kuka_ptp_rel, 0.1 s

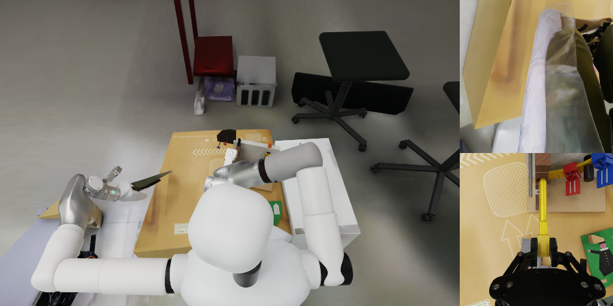R joints 112 -5 -122 -95 135 54 -55, 440 20 175, 57 -17 -80, -27 -96 1, 15. L joints -38 85 55 -82 -31 0 -66, 384 417 113, 19 -48 -86, 19 -84 51, 70. Camera -160 33 1250, 56 -1 -83, -4 -100 -1

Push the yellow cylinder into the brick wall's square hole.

R: PTP_REL {A1 0.01, A2 -0.04, A3 0.00, A4 0.07, A5 0.03, A6 0.04, A7 0.00}
R: GRIP(0.0)
